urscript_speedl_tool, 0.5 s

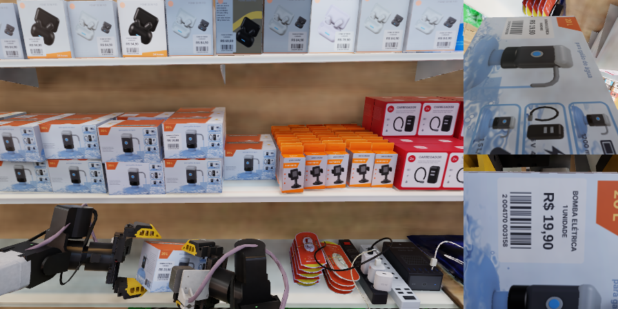R -107 410 551, -84 7 53, 17 -91 39, 80. L -179 397 571, 92 27 28, 14 -91 39, 93. Camera 577, 0 26 96, 100 0 0

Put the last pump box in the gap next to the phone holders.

speedl(in_tool([0.002, 0.029, -0.022, -0.09, -0.14, -0.11]), a=5) # right
rq_move(148) # right
speedl(in_tool([-0.005, 0.008, -0.115, -0.03, -0.02, 0.04]), a=5) # left
rq_move(1) # left
